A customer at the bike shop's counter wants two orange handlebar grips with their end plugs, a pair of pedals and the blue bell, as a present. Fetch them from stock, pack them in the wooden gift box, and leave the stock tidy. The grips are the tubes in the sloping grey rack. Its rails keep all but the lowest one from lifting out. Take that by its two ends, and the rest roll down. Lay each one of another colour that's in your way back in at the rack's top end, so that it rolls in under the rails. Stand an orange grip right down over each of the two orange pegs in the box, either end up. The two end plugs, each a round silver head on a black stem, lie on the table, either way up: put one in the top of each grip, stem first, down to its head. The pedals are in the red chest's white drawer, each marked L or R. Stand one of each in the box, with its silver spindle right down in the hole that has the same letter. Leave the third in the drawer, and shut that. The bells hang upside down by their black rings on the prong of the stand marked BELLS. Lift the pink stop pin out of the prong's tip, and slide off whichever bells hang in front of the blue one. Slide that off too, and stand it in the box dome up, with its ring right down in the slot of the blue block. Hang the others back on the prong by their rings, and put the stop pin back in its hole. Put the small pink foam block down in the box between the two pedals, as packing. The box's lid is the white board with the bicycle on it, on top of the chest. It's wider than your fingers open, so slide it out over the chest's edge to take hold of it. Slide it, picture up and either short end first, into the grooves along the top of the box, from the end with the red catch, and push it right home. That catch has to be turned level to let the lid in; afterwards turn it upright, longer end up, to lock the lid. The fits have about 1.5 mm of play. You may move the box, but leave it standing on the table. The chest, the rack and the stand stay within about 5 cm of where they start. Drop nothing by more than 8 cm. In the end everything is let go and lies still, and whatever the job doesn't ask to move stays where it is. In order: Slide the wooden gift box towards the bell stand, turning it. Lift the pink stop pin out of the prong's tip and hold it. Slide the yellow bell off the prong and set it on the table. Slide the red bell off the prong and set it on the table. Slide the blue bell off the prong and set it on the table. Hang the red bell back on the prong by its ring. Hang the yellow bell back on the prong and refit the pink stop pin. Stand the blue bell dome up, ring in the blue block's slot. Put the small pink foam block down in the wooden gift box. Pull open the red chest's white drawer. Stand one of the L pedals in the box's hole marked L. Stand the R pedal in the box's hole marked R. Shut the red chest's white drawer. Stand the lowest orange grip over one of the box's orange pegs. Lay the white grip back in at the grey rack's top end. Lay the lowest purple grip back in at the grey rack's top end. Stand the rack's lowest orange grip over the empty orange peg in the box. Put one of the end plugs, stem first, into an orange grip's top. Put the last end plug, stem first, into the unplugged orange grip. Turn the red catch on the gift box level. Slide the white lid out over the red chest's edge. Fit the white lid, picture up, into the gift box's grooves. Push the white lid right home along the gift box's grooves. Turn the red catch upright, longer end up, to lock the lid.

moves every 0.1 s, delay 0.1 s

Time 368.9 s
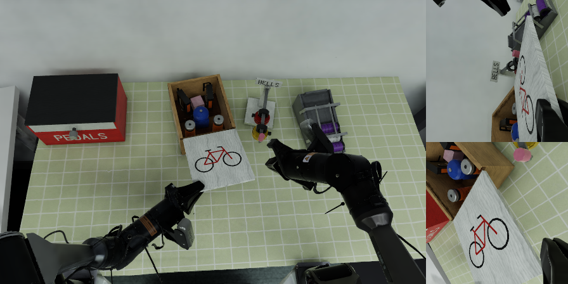C565 R537679319460584537567555449000 L497686308575514565507595470006

L499506507
L498506508
L499506508
L498506510
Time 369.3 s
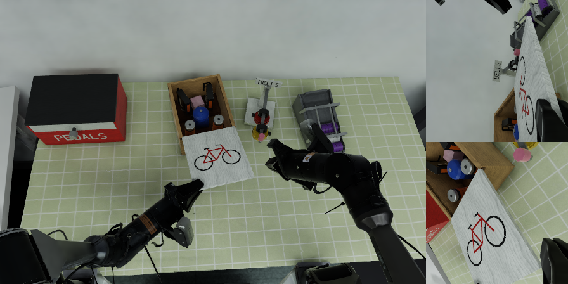C565 R537679319460584537567555449000 L497687309575513564507596472006

L498505511
L500500500500500500500
L500500500
hold
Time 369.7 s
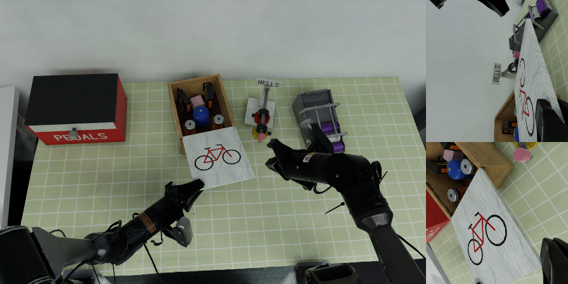C565 R537679319460584537567555449000 L497687309577513563506596473006

L499501502
L500500496499499500500
L501499491498499500500
L501498487497499499500
L501499485496499500500
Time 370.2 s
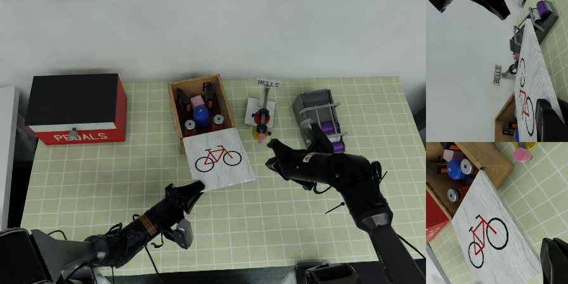C565 R537679319460584537567555449000 L498686307577512563507596473006

L500501487496499501500
L500503489496499501500
L499504498497499501500
L498505505497499501500
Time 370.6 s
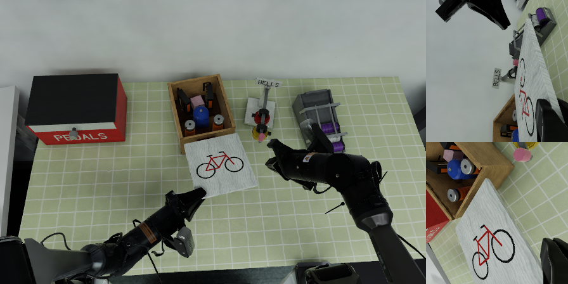C565 R537679319460584537567555449000 L498685303577513563508595471006

L498505507
L499505508
L500504507
L500504508
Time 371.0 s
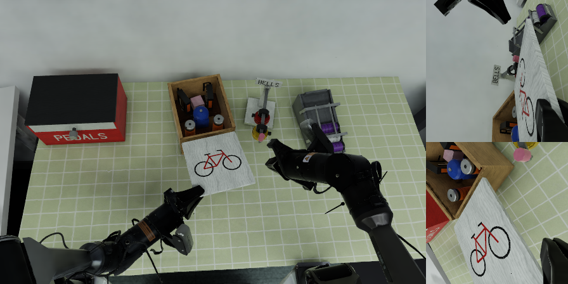C565 R537679319460584537567555449000 L497685305576513563508595470006

L501505509
L501505510
L502506507
L502505504
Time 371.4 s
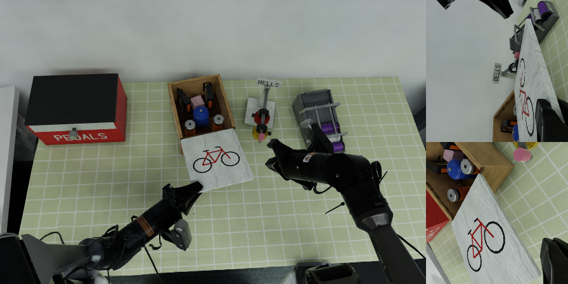C565 R537679319460584537567555449000 L496686307576513563508595470006

L503505502
L502504502
L502504502
L502504502
L502504502
L502504502
L502503502
L502503502
L502504502
L502504502
L502503502
L502503502
L502504502
L503504502
L502503501
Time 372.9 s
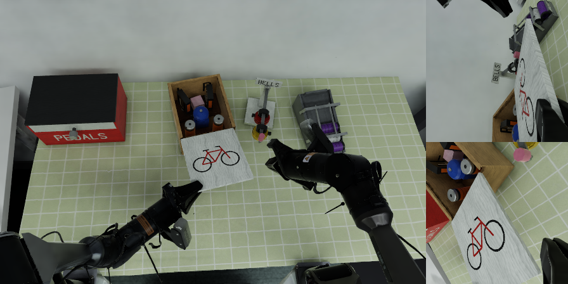C565 R537679319460584537567555449000 L496686308576514563508595470006

L502503501
L502503501
L502503502
L502503502
L502503501
L502503501
L502503501
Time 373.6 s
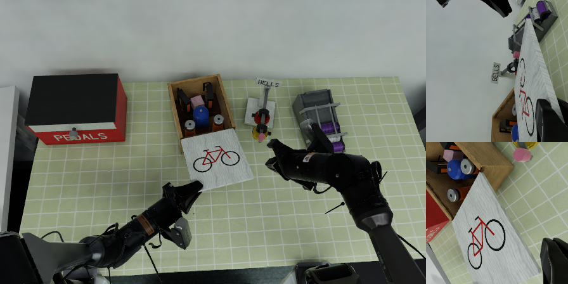C565 R537679319460584537567555449000 L496686308576514563508595469006

L502503501
L502503501
L503502497
L504502492
L505501489
L504501488499500501500
L502501490
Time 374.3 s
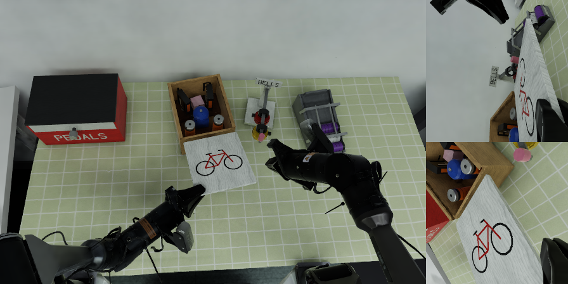C565 R537679319460584537567555449000 L498686305577514562508595469006

L500501492
L498503499
L497504505
L497504506
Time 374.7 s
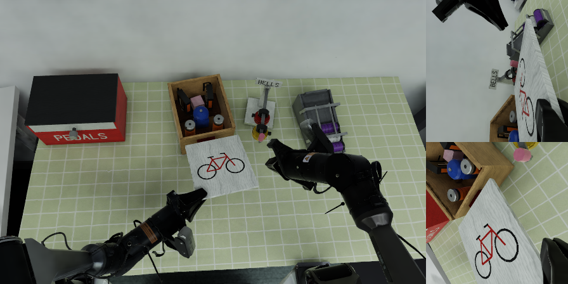C565 R537679319460584537567555449000 L499686303577514562508595469006

L498504507
L499505507
L499505508
L500505508
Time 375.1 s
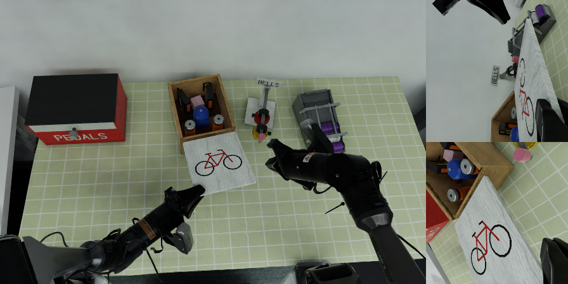C565 R537679319460584537567555449000 L497686305577514563508595469006

L500504509
L501504506
L501504504
L502504502
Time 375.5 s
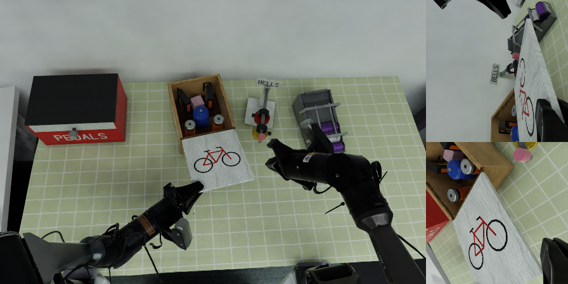C565 R537679319460584537567555449000 L497686307577514563508595469006

L502503502
L502502502
L501502501
L501502501
L501502501
L501502501
L501502501
L501502501
L501502501
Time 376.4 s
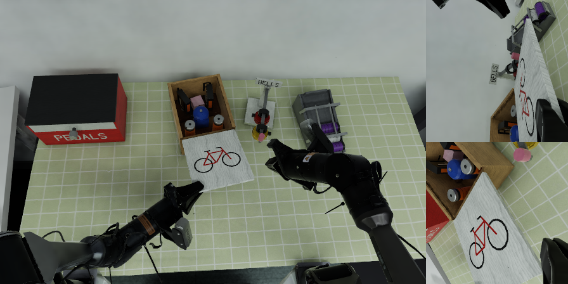C565 R537679319460584537567555449000 L497687307577515562507595469006

L501502501
hold
hold
hold
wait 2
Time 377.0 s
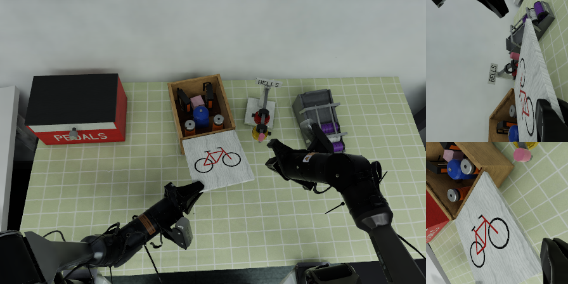C565 R537679319460584537567555449000 L497687308577515562507594468006

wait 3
L499500503
L499500505501500500500
L498500507
L498500507
